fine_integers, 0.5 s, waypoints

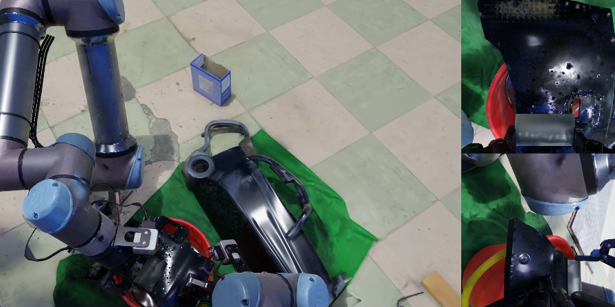R 183 -102 234, -59 49 -64, -50 41 77, 0. L 129 -38 240, 34 -23 -91, 80 59 15, 66. Camera 175 -364 1121, 22 51 -83, 92 -39 0
18282,-10226,23371,10919,-23209,-10860,0,12920,-3836,23994,12623,24060,-619,6614

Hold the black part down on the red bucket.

18284,-10228,23371,10918,-23201,-10861,0,12796,-3832,23990,12612,24022,-593,7960
